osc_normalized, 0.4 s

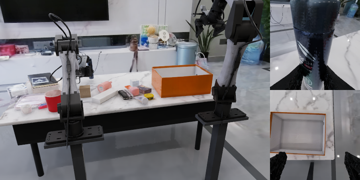R 277 -355 313, 51 1 -86, -1 -100 -1, 94. L 619 232 63, 81 -52 -28, -52 -85 10, 33. Camera -694 234 456, 90 -20 -38, -22 -97 -1

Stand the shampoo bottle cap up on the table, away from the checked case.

[0.000, 0.000, 0.000, 0.000, 0.000, 0.000, -1.00, 0.062, -0.011, -0.309, 0.005, -0.028, -0.023, 1.00]
